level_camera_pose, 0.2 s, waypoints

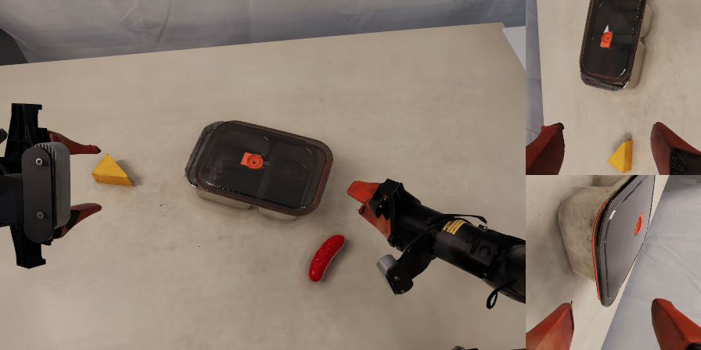R 152 593 300, -66 42 62, -43 -89 15, 56. L -201 435 248, 48 71 51, -4 60 -80, 60. Camera 717, 0 86 50, 100 0 0
R538648325434542562457411515056 L450609312548571551496560420060

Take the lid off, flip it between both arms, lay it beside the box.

R537649327433541562458410514055 L450609312548571551497560420060
